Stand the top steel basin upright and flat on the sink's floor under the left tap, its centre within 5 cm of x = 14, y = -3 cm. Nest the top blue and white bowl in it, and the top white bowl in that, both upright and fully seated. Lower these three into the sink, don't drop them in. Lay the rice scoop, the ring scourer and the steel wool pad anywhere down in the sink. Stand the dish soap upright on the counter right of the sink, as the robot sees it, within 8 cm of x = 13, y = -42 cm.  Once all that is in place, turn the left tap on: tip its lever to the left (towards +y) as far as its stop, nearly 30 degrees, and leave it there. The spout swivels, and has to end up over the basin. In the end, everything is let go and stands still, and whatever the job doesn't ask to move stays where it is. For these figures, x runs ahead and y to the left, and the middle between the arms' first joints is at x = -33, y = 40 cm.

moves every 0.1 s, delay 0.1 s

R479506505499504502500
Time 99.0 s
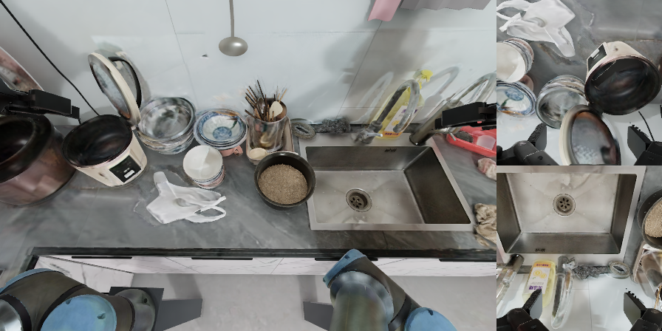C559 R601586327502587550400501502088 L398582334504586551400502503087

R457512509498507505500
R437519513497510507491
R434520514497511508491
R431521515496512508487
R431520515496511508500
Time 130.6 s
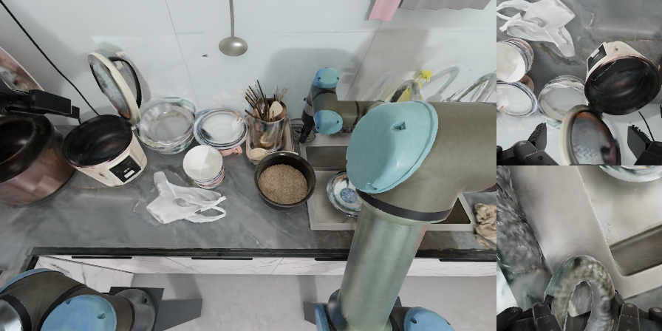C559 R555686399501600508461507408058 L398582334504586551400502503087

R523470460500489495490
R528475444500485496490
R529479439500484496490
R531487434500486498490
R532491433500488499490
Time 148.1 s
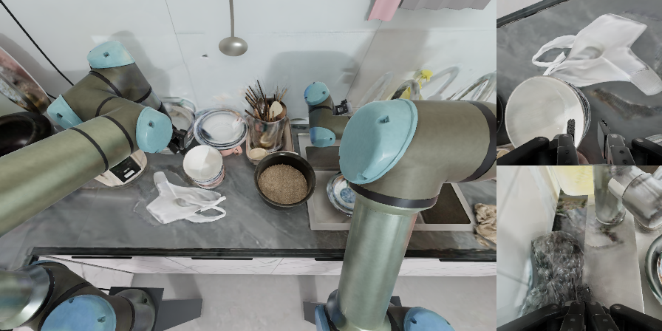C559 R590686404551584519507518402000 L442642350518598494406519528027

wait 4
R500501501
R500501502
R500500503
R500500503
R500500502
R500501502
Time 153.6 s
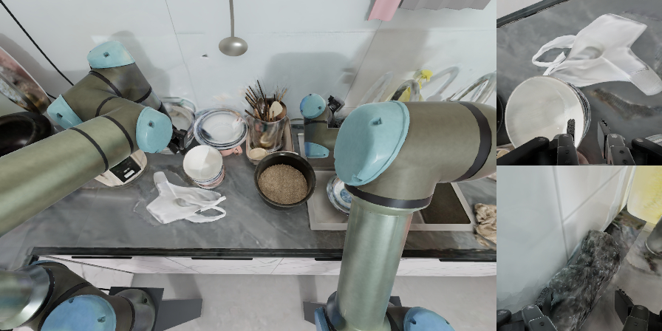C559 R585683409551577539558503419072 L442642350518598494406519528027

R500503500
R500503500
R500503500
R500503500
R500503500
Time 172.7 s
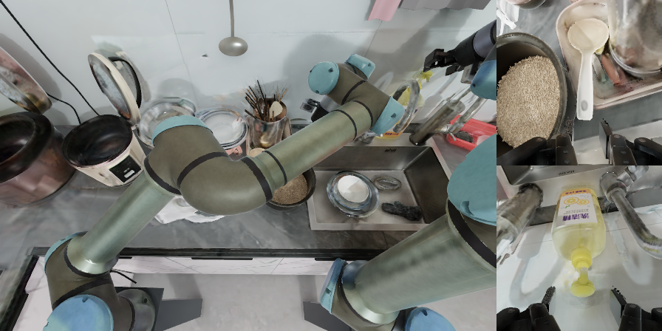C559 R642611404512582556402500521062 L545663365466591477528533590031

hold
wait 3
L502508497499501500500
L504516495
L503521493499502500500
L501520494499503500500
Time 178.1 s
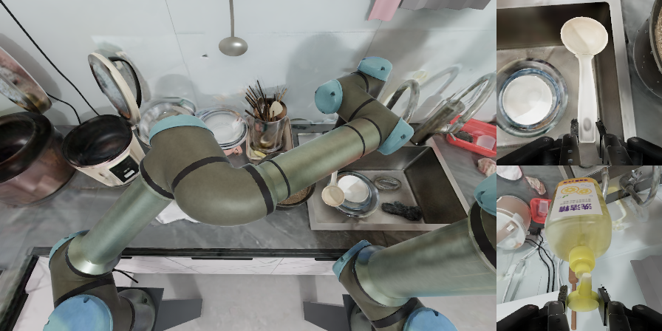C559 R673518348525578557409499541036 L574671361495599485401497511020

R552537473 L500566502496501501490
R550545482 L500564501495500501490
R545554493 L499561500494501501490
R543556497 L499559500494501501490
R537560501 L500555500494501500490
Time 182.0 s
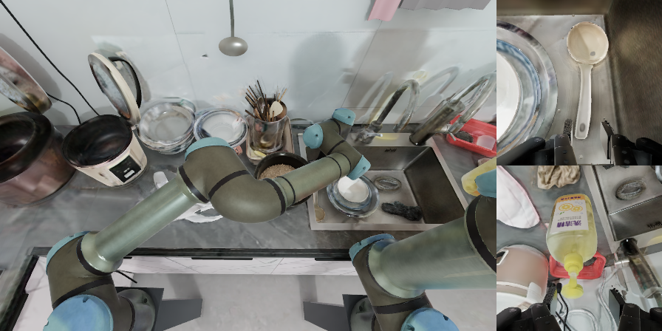C559 R693609325525578557409499541060 L573711362493596474400495507034

R432507479501491500493 L500431496509497497500
R432523495503484499480 L498427494509499497500
R435531506504480499486 L496426494509499497500
R438538515504477499473 L491427493507500498505
R439538517504477499486 L487428492506500498505
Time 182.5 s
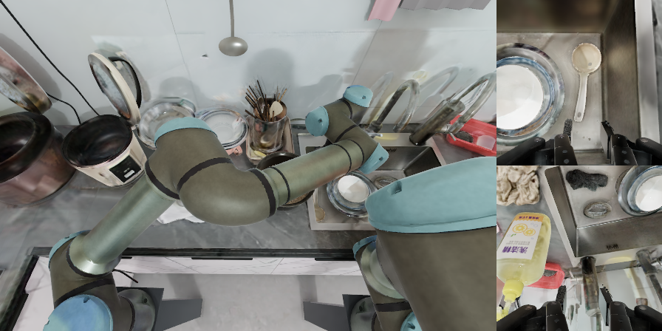C559 R663619323510575565401498517038 L572679360498599487400498503034

R439539520505477499474 L478431490504500499512
R440539522505478499487 L473433489503500499507
R444538531507482499479 L466436488501500499515
R449537539508485499491 L463437487500500499508
R458532552511491501489 L455445484501500500513
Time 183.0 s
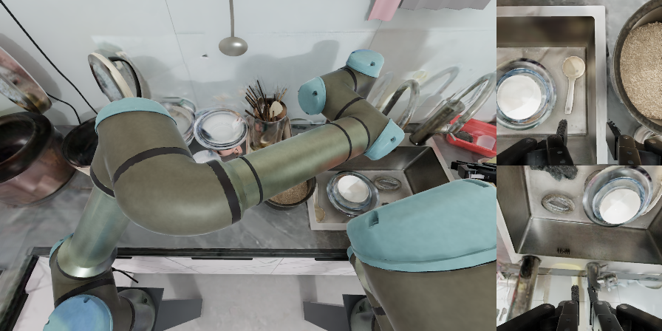C559 R637637336489569572401500485003 L559649355500600491400500503054

R465528559511495502500 L450452480503500500505
R473525564512499503500 L444466478504500500506
R478524564512501503500 L443475477505500499500
R483524558509502502500 L449486479504500500500
R486524553505501501500 L456489482504500500500
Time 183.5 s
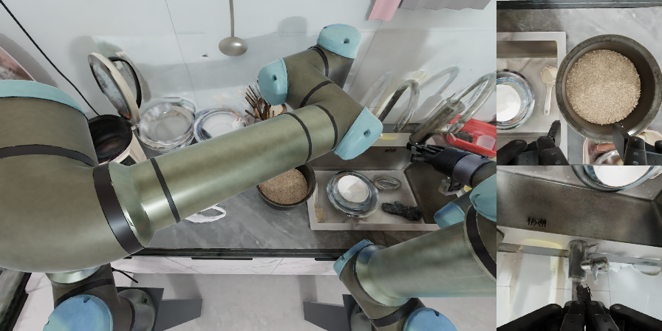C559 R625650364485554583402500482000 L534634345500600496400500504060

R491523544 L469493487503500500500
R492523539 L476494490
R494518529 L488496495
R495513522 L495498497
R498506511
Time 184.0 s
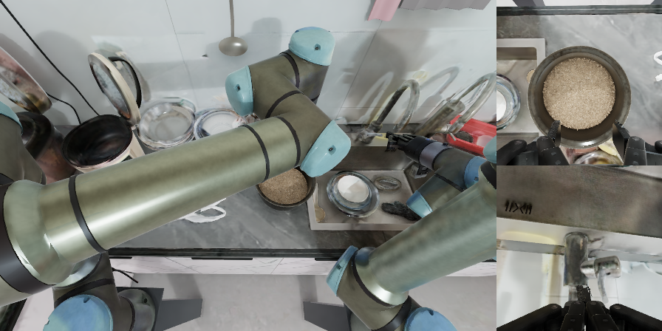C559 R622659380485554583402500483000 L525632341500600499400500504060

R499502505
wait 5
R497499500
R493498499
R488500497
R485502495
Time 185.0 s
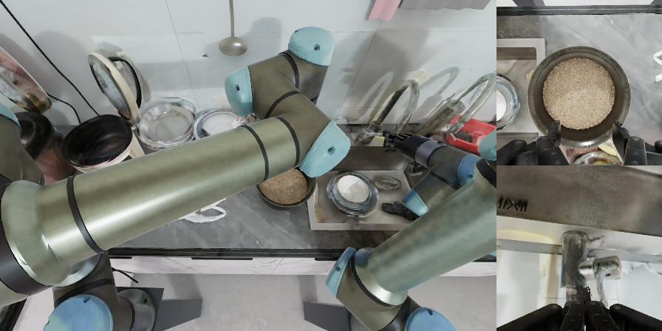C559 R619659381485554583402501482000 L524632341500600499400500504060

R484505495
R485506495
R487506497
R489506498
R491505499
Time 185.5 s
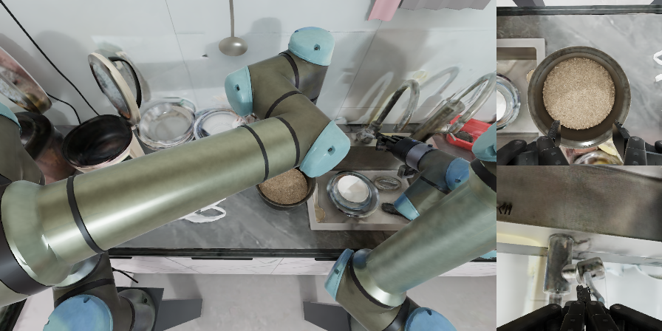C559 R613661380486553583402501483000 L524632341500600499400500504060

R493505499
R495504499
R496503499
R497502499
R498501499
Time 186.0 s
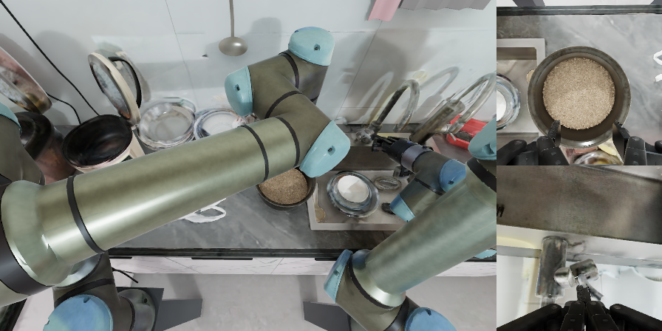C559 R612663379486553583402501483000 L524632341500600499400500504060

R498501499
R498501499
R498501499
R498501500
R499501500
R498501500
R507495495
R515489490
R522478469500501500514
R521472453499501500505
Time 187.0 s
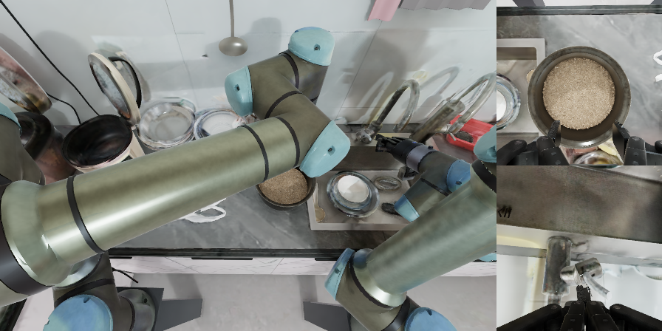C559 R616659375486554583402500483002 L524632341500600499400500504060

R518472440496503500521
R514476439494504499509
R511479438493505499532
R512480438493504498518
R511481443494504499529
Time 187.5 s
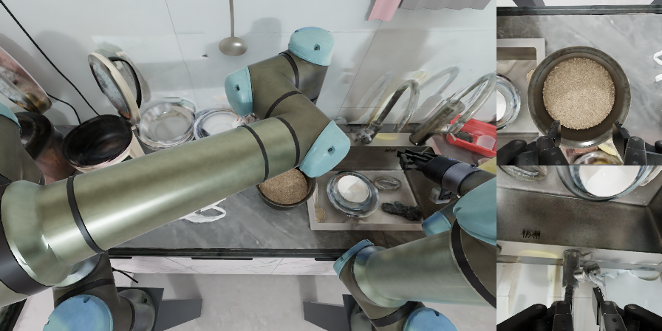C559 R622648347491561579401500489037 L524632341500600499400500504060

R510483446494504499516
R508486458495503499520
R507489467496502499508
R504494483498501499507
R502497493
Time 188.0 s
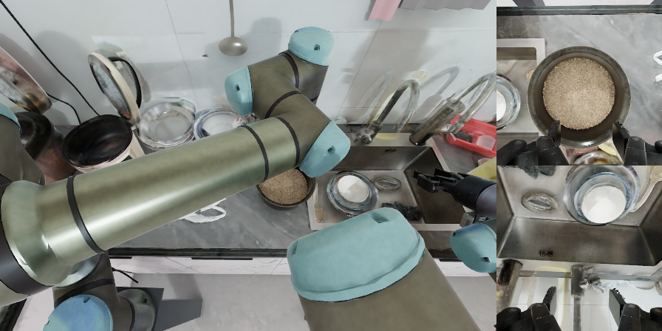C559 R626642329495567574400500493060 L524632341500600499400500504060

hold
hold
hold
hold
hold
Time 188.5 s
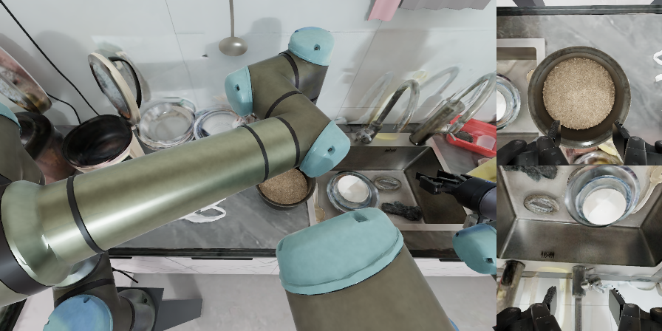C559 R626642329495567574400500493060 L524632341500600499400500504060

hold
hold
hold
hold
hold
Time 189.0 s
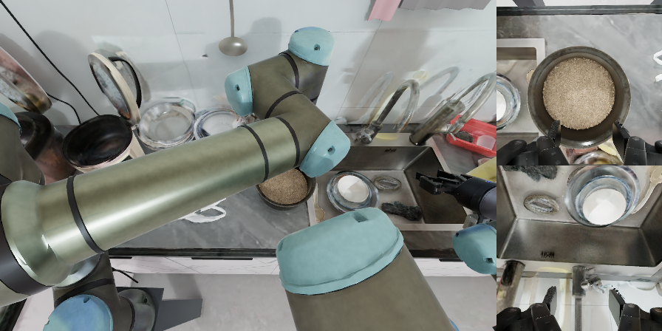C559 R626642329495567574400500493060 L524632341500600499400500504060

hold
hold
hold
hold
hold
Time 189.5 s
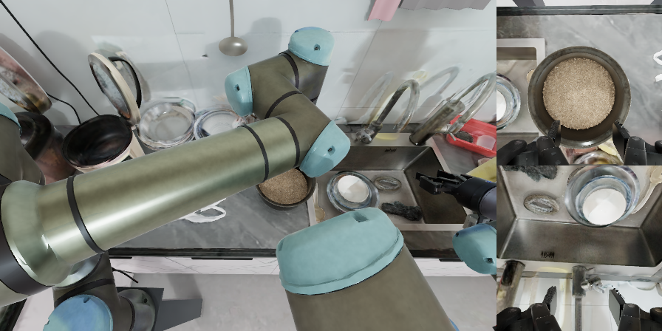C559 R626642329495567574400500493060 L524632341500600499400500504060

done
